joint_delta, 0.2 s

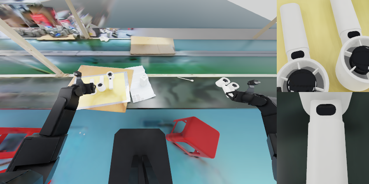R joints 5 46 -25 -64 -42 28 42, 474 -631 94, 68 -7 -73, -13 -99 -2, 32. L joints -3 -30 0 103 30 10 -55, 527 367 109, 69 4 -73, 7 -100 1, 71. Torso joints 57. Base. Camera 217 25 571, 50 -1 -87, -1 -100 1

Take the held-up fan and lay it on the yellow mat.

R526500494427483518528468 L500477497526535448490502 B500500500
